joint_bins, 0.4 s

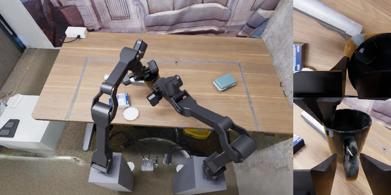R joints 37 90 54 5 8 -13, 383 3 153, 77 40 -50, 58 -78 26, 38. L joints -18 117 113 -70 6 -41, 426 89 149, 22 -19 -96, 34 -90 26, 4. Camera -134 34 903, 51 3 -86, 5 -100 -1

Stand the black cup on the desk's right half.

127 134 130 132 127 127 114 128 128 128 128 128 128 0
